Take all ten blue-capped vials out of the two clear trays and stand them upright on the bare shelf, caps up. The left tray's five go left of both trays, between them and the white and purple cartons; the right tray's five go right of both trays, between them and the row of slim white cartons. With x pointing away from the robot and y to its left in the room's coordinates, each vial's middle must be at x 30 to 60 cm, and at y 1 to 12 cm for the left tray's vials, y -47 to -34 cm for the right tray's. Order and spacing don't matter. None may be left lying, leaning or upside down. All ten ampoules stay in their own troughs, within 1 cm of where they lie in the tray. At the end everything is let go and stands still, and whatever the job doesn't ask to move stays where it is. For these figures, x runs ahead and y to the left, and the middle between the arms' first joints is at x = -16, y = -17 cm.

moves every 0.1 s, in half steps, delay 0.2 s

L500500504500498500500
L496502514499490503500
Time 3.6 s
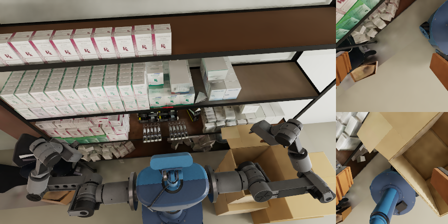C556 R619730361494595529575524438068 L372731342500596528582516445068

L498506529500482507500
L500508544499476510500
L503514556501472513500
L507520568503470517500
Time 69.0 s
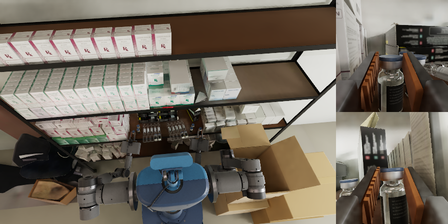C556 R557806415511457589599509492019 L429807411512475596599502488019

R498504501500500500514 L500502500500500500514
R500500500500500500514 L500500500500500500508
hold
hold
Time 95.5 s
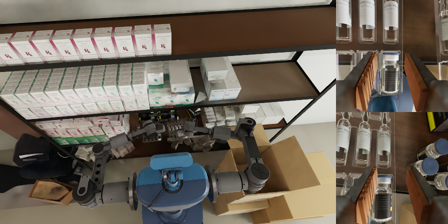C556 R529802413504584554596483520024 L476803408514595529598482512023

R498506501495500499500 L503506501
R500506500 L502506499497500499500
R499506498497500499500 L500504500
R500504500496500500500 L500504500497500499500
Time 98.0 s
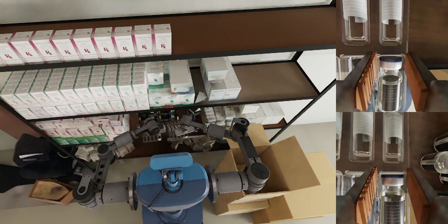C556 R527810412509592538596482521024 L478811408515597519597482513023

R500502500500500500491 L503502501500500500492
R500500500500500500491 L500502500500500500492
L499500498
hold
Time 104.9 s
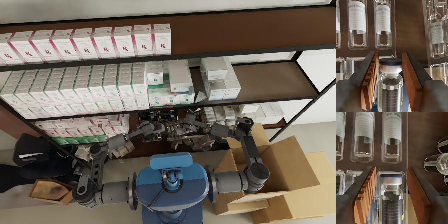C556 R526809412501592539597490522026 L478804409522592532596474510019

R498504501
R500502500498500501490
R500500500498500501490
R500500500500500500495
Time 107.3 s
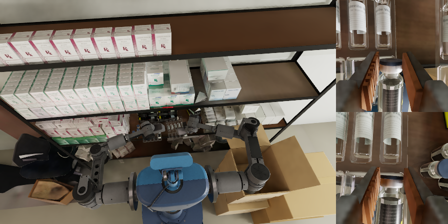C556 R526803413494587548597495522019 L478804409522592532596474510019

hold
hold
hold
hold
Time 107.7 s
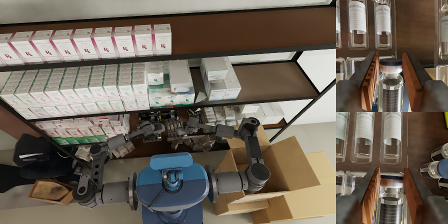C556 R526803413494587548597495522019 L478804409522592532596474510019

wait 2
R497512499494500494500
R494522497489500490500
R495514496494500494500
R497514495496500493500
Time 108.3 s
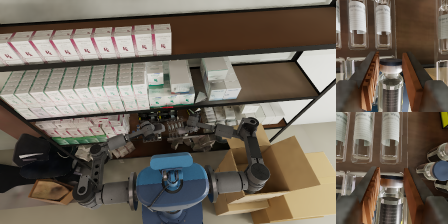C556 R527804414497589546598492521019 L478804409522592532596474510019

R498520497493500488500
R496514498493500492500
R498512497496500493500
R500514496496498489500
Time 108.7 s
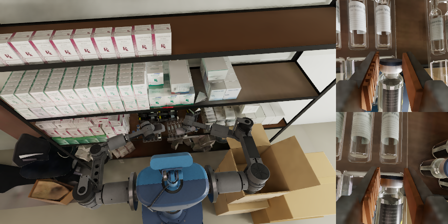C556 R526807413503591542597487521019 L478804409522592532596474510019

R498512497496498489500
R496510498497498488500
R496504498502498487500
R496498498505498488500
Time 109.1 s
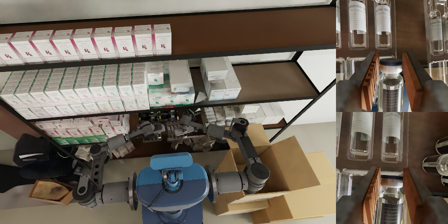C556 R526810413509592539596482522019 L478804409522592532596474510019

R498492501505498493500
R498486501506498499500
R502480503510500501500
R505476504513500502500
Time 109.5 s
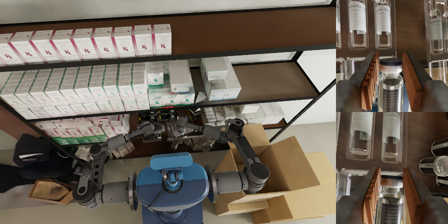C556 R526810413516589542594473522018 L478804409522592532596474510019

R502474503512500505500
R500472504512500505500
R500484504506500503500
R500496500
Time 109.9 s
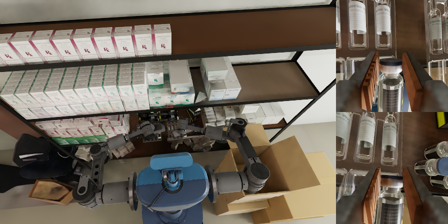C556 R525805412513586549594474521018 L478804409522592532596474510019

hold
hold
hold
R506496503509500499500 L488494500506500503500
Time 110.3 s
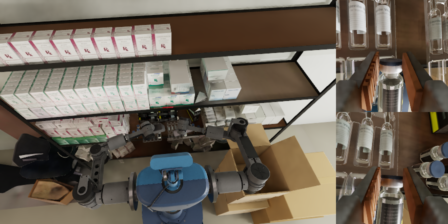C556 R525803413512585552594474520018 L478804409522592532596474510019

R514490508517500497500 L478490499512498505500
R517488509519502496500 L473490502512498505500
R513490506517502497500 L477492500512500505500
R512492505517500497500 L477490500512500505500
R515490505518500499500 L473490502512498505500
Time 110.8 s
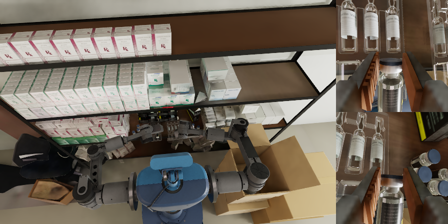C556 R528800415514578561594470516018 L474801409518590539597476509019

R517490506520502498500 L472490500513498506500
R515492505517502497500 L477492500512500505500
R513494502515500498500 L475494501512498505500
R515494503518500499500 L472494500515498505500
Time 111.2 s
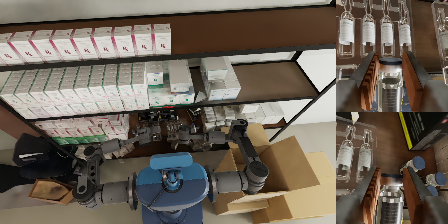C556 R531798416516568571594467511018 L468799409515587548598479507019

R517494502520502498500 L474492499515500505500
R514494501517502497500 L475494501512498505500
R514496501515502498500 L475494501515498505500
R516494500518502499500 L474494499516500504500
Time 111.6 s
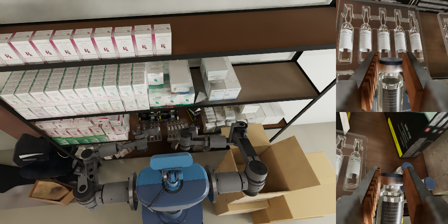C556 R534797417517558580593465505018 L463798409511582557598482506019

R516494500520500498500 L472494500515500505500
R515496498518500499500 L475496501513498506500
R515498498516502500500 L476496498515498505500
R516496500518502499500 L473496497516498504500
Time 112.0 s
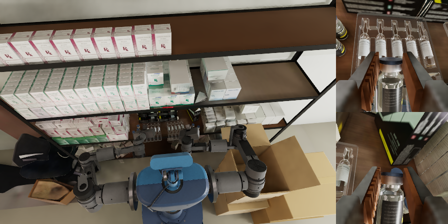C556 R537795417519546587593464499018 L457796409507575566599486505019

R517496497518502499500 L472496500516498504500
R515498498515502498500 L475496501515500505500
R515498498517502497500 L474496499515500505500
R517496497520502498500 L473496497515498505500
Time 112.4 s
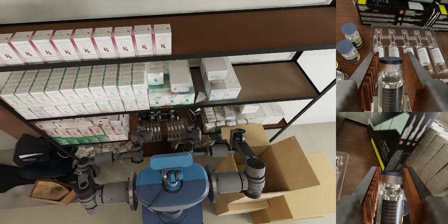C556 R541794417520534592593464493018 L452795409504567574599489505019

R516498495519500501500 L472496496516498507500
R514498496516500500500 L476496498515498505500
R515498498517502497500 L476498498516498504500
R515498498518502499500 L474496495517500506500
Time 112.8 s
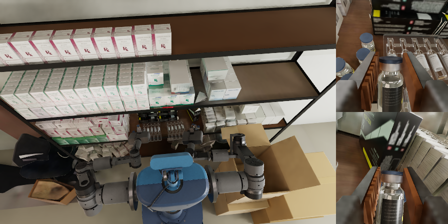C556 R544793416522522595593464487018 L447794409501559581600493504019

R516498495518500499500 L472496496517500506500
R514498496515500498500 L477498497515498505500
R514500496518500499500 L476500495515498505500
R514500496521500500500 L473500493517500506500
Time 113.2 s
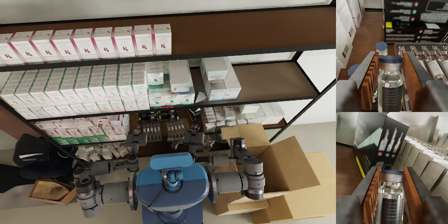C556 R548792416523507597592466481018 L440793408498546589600497505019

R516500495521500500500 L473500493518498508500
R511500498515500498500 L481500495513498506500
R511502496516498500500 L482502492515500505500
R515504494522498501500 L476502491521500504500
